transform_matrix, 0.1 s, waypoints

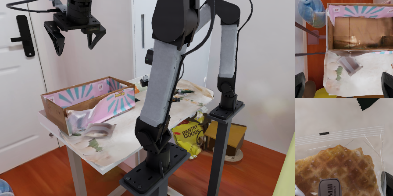R 276 -103 14, 13 22 -97, 85 -52 0, 98. L 279 272 299, 46 -3 -89, -1 -100 3, 98. Camera -276 573 401, 62 -68 -40, -74 -67 -1
right matrix: 0.502 0.855 0.130 0.276 0.827 -0.519 0.217 -0.103 0.253 -0.001 -0.967 0.014; gripper: 0.098
left matrix: 0.890 -0.008 0.455 0.279 0.005 -1.000 -0.027 0.272 0.455 0.026 -0.890 0.299; gripper: 0.098

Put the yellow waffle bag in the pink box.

right matrix: 0.527 0.841 0.121 0.272 0.816 -0.540 0.205 -0.103 0.238 -0.009 -0.971 0.001
left matrix: 0.890 -0.008 0.456 0.279 0.005 -1.000 -0.027 0.272 0.456 0.026 -0.890 0.299
